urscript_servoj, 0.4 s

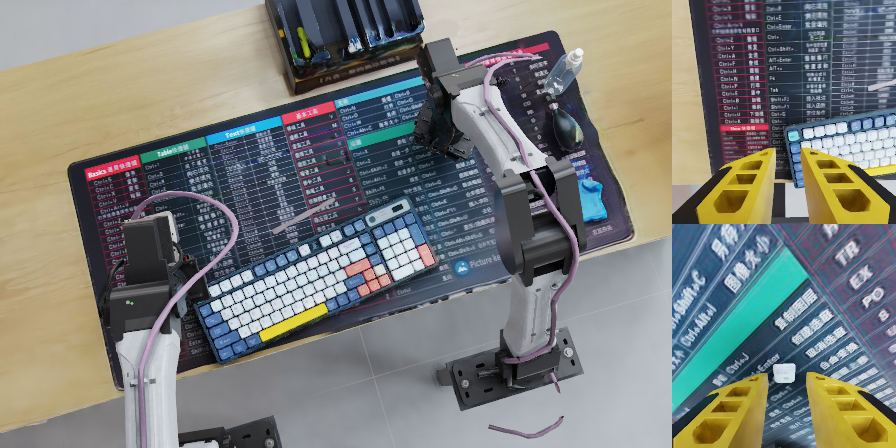R joints 1 120 87 -58 0 43, 388 -244 21, -1 0 -100, -67 -74 0, 30. L joints -8 74 62 -60 -2 -7, 271 219 143, 30 -1 -95, -1 -100 1, 20. Camera 53 43 1223, 21 -7 -98, -28 -96 0
servoj([0.0156, 2.0923, 1.5258, -1.0117, -0.0017, 0.7502]) # right
rq_move(173) # right
servoj([-0.1337, 1.2977, 1.0774, -1.0431, -0.0339, -0.1215]) # left
rq_move(200) # left

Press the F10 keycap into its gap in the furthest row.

servoj([0.0159, 2.0950, 1.5243, -1.0061, -0.0018, 0.7524]) # right
rq_move(222) # right
servoj([-0.1332, 1.2977, 1.0774, -1.0403, -0.0339, -0.1215]) # left
rq_move(201) # left
